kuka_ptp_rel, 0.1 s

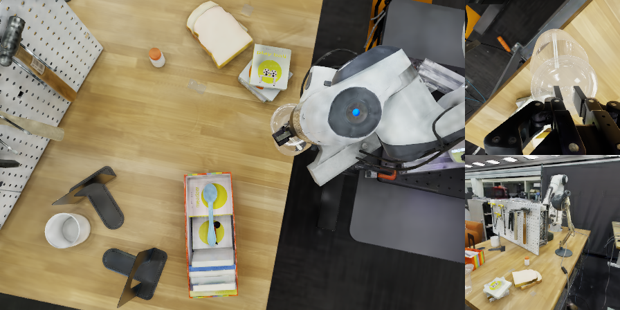R joints 2 1 10 -162 -36 166 91, 369 89 149, 12 -12 -98, 71 71 0, 20. Camera 455 297 1063, 3 -13 -99, -98 -21 0

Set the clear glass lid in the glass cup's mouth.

PTP_REL {A1 -0.03, A2 -0.09, A3 0.07, A4 -0.09, A5 0.03, A6 0.01, A7 0.02}
GRIP(0.0)
